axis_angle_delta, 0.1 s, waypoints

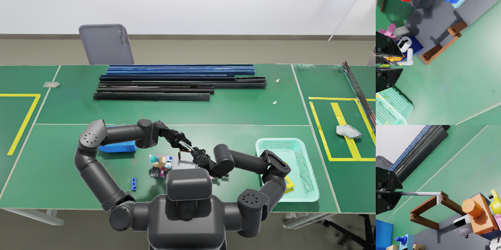R 402 -30 226, 70 28 -65, -66 61 -45, 6. L 426 3 238, 4 -55 -83, 67 -60 43, 21. Camera -161 -12 1384, 54 1 -84, 1 -100 -1

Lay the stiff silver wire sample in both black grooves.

right position: 0.0 0.0 0.0; rotation: 0.50 -0.04 -0.87 0.4; gripper: 0.0
left position: 0.0 -0.2 -0.4; rotation: 0.65 -0.34 0.68 0.1; gripper: 2.0
